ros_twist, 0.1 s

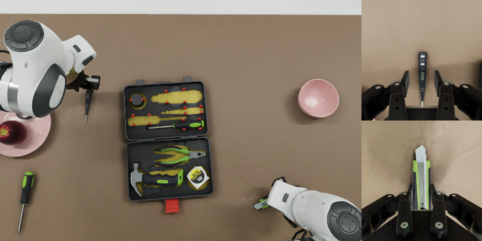R 339 -304 16, 0 0 -100, 95 32 0, 34. L 674 279 51, 0 0 -100, -7 -100 0, 42. Camera 439 7 869, 16 -2 -99, -1 -100 2

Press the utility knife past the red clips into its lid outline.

right_twist: {linear: {x: 0.000, y: 0.000, z: 0.000}, angular: {x: 0.00, y: 0.00, z: 0.00}}
right_gripper: {position: 0.000}
left_twist: {linear: {x: 0.017, y: -0.004, z: -0.007}, angular: {x: 0.00, y: 0.00, z: 0.00}}
left_gripper: {position: 0.042}
